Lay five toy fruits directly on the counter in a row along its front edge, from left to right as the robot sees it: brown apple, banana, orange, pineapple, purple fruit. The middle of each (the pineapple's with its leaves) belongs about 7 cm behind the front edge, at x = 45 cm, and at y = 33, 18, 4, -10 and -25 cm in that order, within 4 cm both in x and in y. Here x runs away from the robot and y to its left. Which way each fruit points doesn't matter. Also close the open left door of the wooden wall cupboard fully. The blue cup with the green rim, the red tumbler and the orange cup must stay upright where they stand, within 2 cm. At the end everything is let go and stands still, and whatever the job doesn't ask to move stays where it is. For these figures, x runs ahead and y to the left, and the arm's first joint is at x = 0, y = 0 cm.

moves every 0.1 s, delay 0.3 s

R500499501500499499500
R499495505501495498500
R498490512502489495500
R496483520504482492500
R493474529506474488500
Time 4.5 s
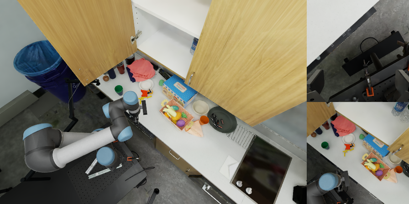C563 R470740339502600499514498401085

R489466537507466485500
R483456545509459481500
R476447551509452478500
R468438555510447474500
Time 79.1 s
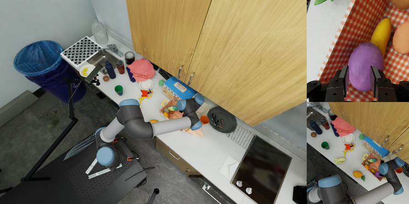C563 R559789349471593477531532590020

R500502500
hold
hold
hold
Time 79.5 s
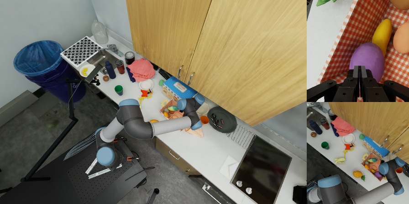C563 R559788349471593477531532590001

R501498501500500500540
R501496502500500500540
R502494502500500500540
R502492502500500500540
R503492503500500500540
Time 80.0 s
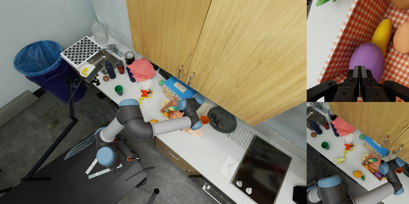C563 R559789349471593477531532590001

R503491503500500500540
R502493503500500500540
R502495503500500500540
R501496502500500500533
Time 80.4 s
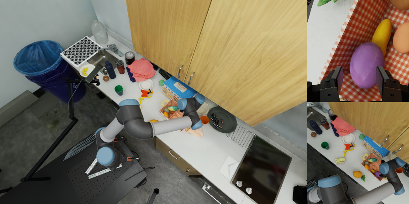C563 R560787349471593477531532589041

R501498502500500499521
R500498502500500499506
R500498502
R500498502
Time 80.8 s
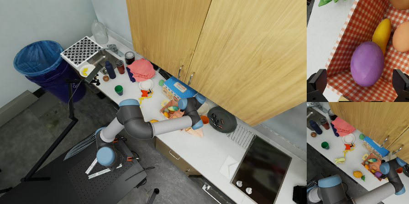C563 R560786350471593477531532589078

R500498501
hold
hold
hold
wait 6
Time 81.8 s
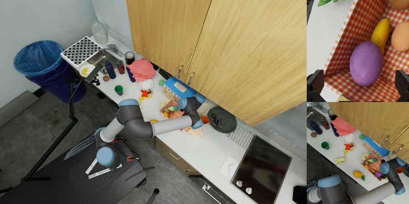C563 R560786350472593476531532589085

R499504503496497496485
R497507505491494492485
R496510508486492488485
R495512509483490486490
R495510508486492489500
R495510507486492489500
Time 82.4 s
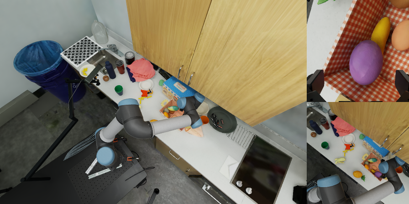C563 R560786351475593473530534589079

R495509507486493490500
R496509507487493490500
R496509507487493491500
R496510506487493491500
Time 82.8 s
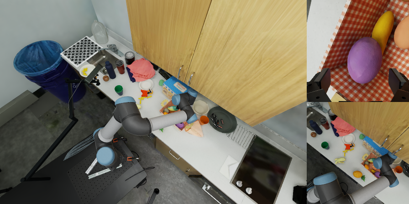C563 R560788352485591461528541587070

R495511506487494492500
R495511505488495493500
R496511505489495494500
R496511505490496495500
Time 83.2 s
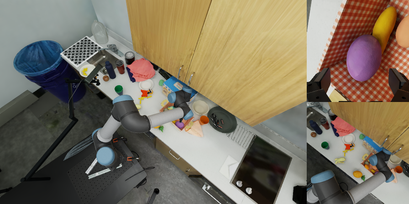C563 R559789354496586450527549583070

R496510504491496495500
R496510504492496496500
R496510503492496496500
R497509503493497497500
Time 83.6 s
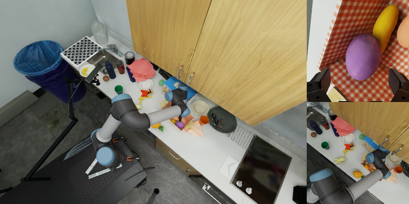C563 R558791355503581442526555579070

R497509502494497497500
R497508502494498498500
R497508502495498498500
R497508502495498498500
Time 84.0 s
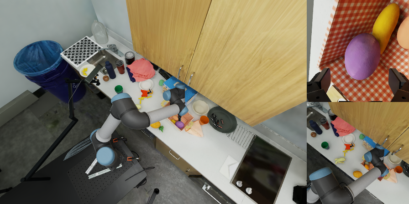C563 R558791356508578438526559577070

R497509502495498498500
R497509502494498498500
R497509502494498498500
R497509502494498498500
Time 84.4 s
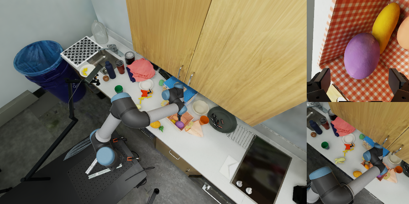C563 R558792357511575434526561574070

R497508502494498498500
R497508502494498498500
R497508501495498498500
R497507501496499499500
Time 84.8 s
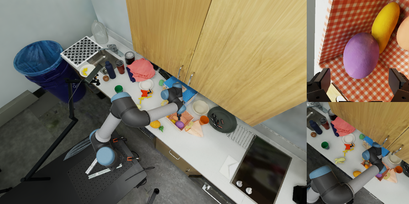C563 R558793358514572432527564572070

R497507500
R497506500
R498506499
R498506499
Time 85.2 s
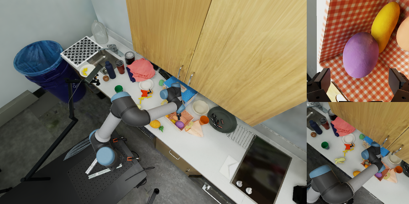C563 R558793358517568429527566570070

R498504499
R499503500
hold
hold
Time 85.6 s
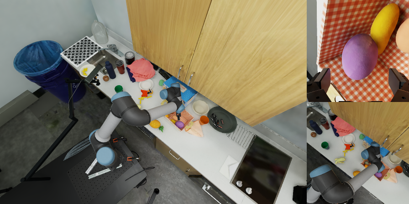C563 R557794358517568428527567569070

hold
hold
hold
hold
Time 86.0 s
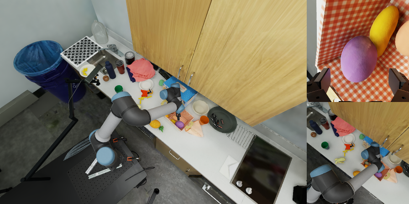C563 R557795358516567428527567569070

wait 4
R502502495
R502507491501501498500
R503509489
R503512485
R503513483500501498500
R503513483
R503513483
R503512484
